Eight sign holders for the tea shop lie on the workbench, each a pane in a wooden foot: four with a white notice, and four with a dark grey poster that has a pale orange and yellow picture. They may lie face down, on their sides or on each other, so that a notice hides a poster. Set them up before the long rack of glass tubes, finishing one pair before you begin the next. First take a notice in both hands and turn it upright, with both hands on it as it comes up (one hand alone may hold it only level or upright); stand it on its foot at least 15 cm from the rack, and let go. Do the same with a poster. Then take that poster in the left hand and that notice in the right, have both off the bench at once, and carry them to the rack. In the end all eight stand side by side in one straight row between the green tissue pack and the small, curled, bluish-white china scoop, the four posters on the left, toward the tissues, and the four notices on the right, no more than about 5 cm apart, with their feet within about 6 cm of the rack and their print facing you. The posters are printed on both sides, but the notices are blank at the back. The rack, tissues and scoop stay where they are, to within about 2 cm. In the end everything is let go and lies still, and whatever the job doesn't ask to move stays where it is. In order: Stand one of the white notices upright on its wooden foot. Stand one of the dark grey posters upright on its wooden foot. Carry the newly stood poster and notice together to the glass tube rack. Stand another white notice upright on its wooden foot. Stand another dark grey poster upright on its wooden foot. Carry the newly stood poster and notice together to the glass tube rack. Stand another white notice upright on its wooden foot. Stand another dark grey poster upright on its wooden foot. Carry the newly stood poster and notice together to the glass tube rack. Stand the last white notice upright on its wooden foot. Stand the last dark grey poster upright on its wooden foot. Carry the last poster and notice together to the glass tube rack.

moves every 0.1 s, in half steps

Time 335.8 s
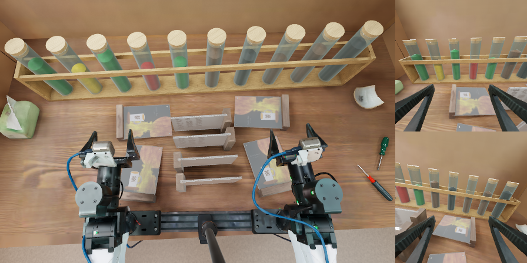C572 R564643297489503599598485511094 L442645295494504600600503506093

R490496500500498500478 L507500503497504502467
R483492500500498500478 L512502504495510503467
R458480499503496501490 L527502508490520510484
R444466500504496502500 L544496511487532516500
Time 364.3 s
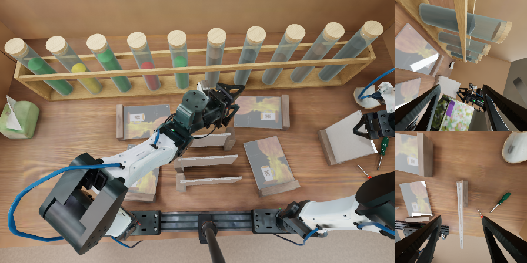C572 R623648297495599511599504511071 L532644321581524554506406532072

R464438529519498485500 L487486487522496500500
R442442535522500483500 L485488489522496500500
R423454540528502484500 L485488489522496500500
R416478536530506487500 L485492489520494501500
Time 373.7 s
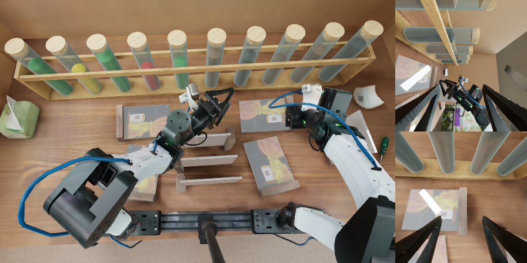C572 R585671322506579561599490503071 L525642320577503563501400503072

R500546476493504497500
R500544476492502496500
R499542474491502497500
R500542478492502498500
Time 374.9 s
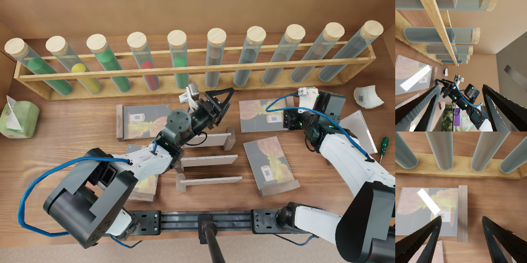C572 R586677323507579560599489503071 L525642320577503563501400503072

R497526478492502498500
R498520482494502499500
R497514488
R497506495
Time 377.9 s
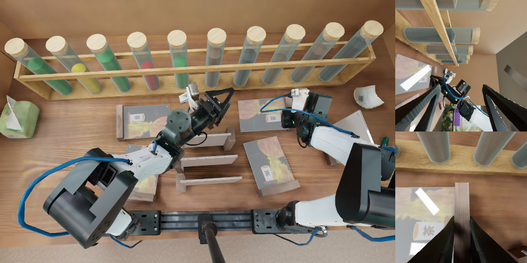C572 R587688328508580560599488502023 L525642320577503563501400503072

R502496506500500500478
R502496506501500502478
R501496504501500502478
R501496504
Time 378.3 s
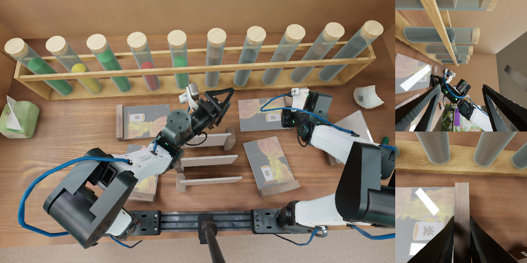C572 R587688329508580560599488502023 L525642320577503563501400503072

R501496502
R501496502
hold
R498496501
R498496501
R498496501
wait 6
R498494501 L495502496
R498490501 L490504490501498502500
R498470501 L495504493
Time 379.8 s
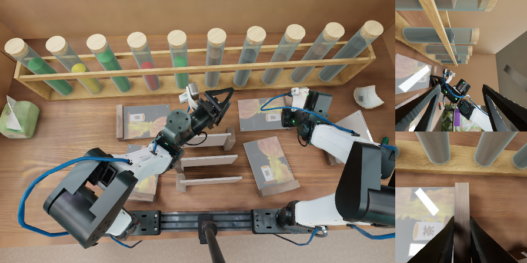C572 R587688328507581559599489503023 L525641320577502563501400502072

R501454502 L501506497
R502426506 L502506496
R504400517511500498490 L501506497
R507392524515500497490 L501506497
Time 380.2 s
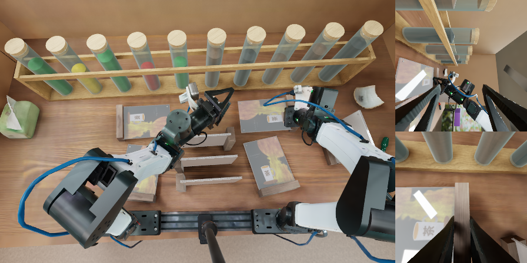C572 R586681326506584554600491503023 L525641320577502563501400502072

R505388528516500499490 L501506497
R501394523511500502490 L501506497
R500392522511498505490 L501506497
R491388526513500505490 L499506498
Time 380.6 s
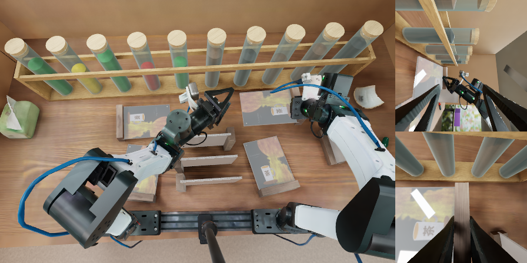C572 R585667328503584554600493505023 L525641321577502564501400502072

R483386524515500507490 L499506498
R476392521512502507490 L499506498
R482420520512502504490 L501506497
R476428519512500504490 L501506497
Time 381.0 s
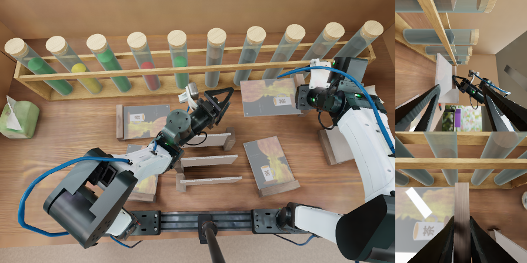C572 R583655329501583555600497504023 L525641321577502564502400501072

R475436513509500503490 L501506497
R473432514509500503490 L499506496
R477432516513502501490 L499506496
R483440514513502501490 L501506497
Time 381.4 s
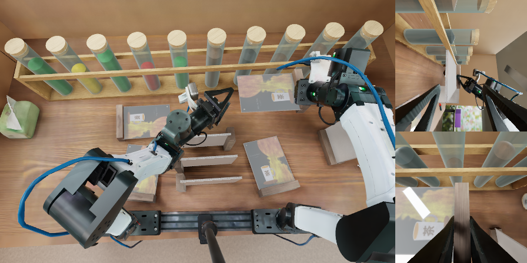C572 R579649330498583555600499504023 L525642321577502564502400502072

R485448510510502500490 L501502497
R493458507509502499490
R492460510511502498490
R494460509509502499490
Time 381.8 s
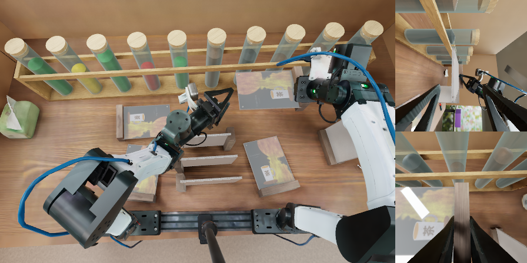C572 R577646330498583555600501504023 L524642321577503564502400502072

R491458508509502499490
R492456510511502498490
R491460508511502498490
R496466508508502497490
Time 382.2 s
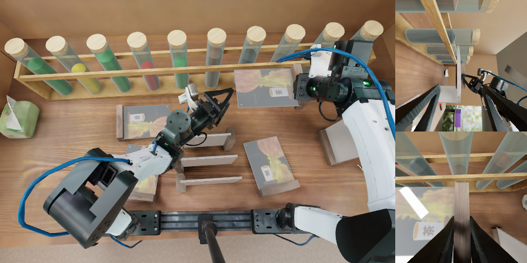C572 R576643331497583556600502504023 L525642320577503564502400502072

R500470507509502496490
R501472509509502496490
R500474507509502496490
R501474509509502496490
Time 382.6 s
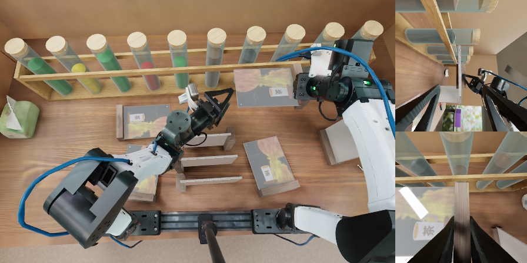C572 R576643331497583556600501503023 L525642320577503564502400502072

R503476508509502496490
R503480505508502497490
R502488503
R501496502
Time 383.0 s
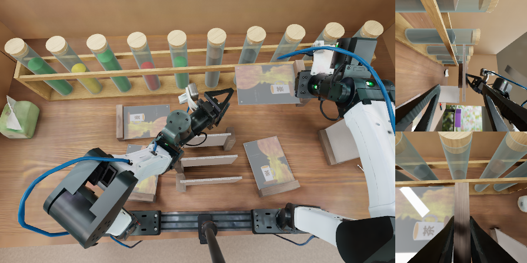C572 R576640331499581559600500503023 L525642320577503564502400502072

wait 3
L504498502
L508498504
L524496517
L539494532502500496500
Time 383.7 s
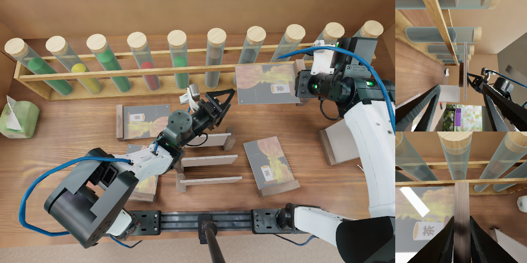C572 R576640332499581559600500502023 L526643321577504563503400503072

L548490545
L546492546502496496500
L540488541502496496500
L531490535502496496500
